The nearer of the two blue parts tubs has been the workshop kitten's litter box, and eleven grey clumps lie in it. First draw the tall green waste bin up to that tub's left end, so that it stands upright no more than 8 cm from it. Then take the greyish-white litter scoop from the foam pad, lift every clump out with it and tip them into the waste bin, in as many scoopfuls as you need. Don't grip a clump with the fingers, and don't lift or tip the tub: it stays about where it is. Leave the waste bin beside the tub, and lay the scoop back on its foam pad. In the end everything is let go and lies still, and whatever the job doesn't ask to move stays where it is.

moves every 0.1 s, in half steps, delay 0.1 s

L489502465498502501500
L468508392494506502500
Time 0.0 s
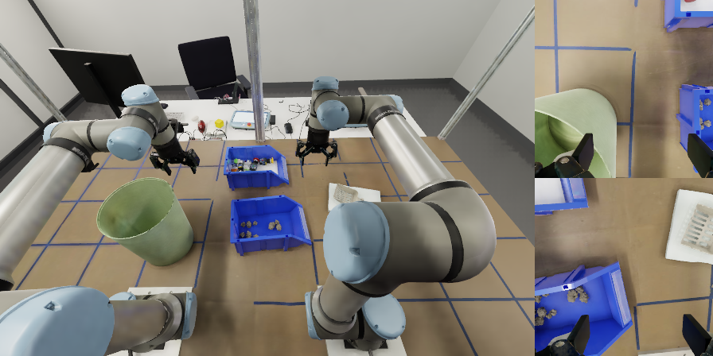C550 R542655396500599485600498491088 L419646381502600505600498504087

L453520319491508505500
L452526302491510505500
L462524340493508504500
L478520394494504502500
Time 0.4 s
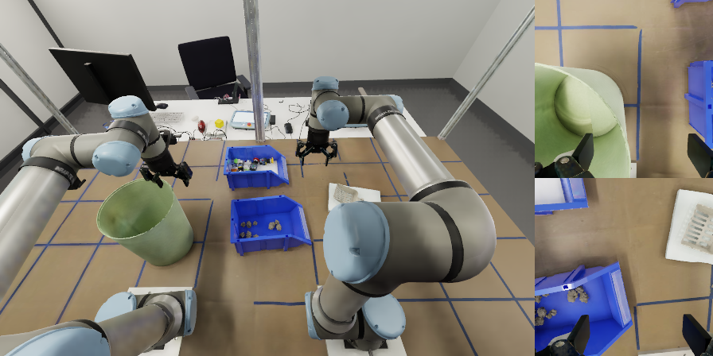C550 R542655396500599485600498491088 L414647361500600501600500500087

L488512440
L494506471
L497504487
L498502494
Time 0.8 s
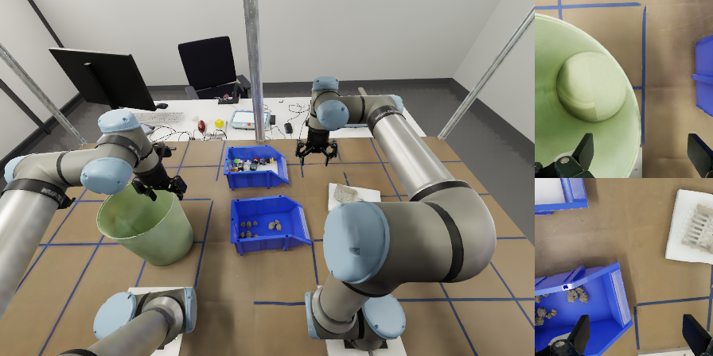C550 R542655396500599485600498491088 L412649354500600500600500500087

hold
hold
hold
hold
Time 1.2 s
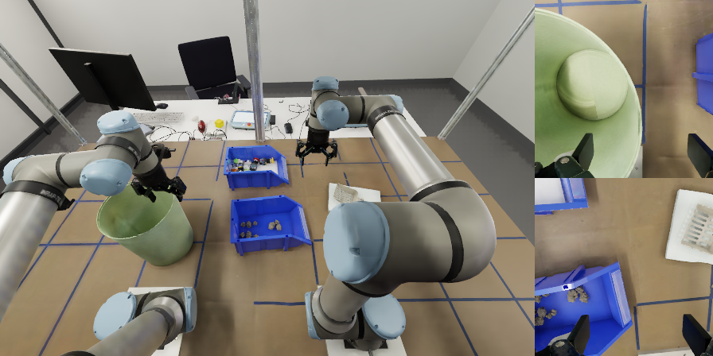C550 R542655396500599485600498491088 L412649354500600500600500500087

hold
L501512502500500500460
L501524502500500500460
L501534502500500500460
L501542502
